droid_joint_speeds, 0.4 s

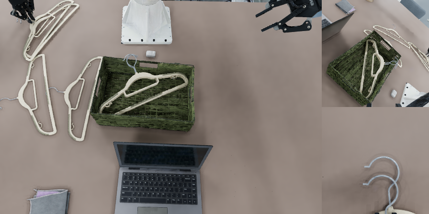R joints -54 -141 115 -35 55 -109, -18 -590 23, 0 1 -100, -90 43 1, 21. L joints -72 -107 -113 -133 -166 -32, 435 299 439, -8 -67 -74, -77 -43 47, 37. Camera 855 -11 824, -42 7 -91, 5 100 5

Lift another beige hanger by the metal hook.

[0.02, 0.02, -0.01, 0.01, 0.01, -0.03, 0.77, 0.00, 0.00, 0.00, 0.00, 0.00, 0.00, 0.59]
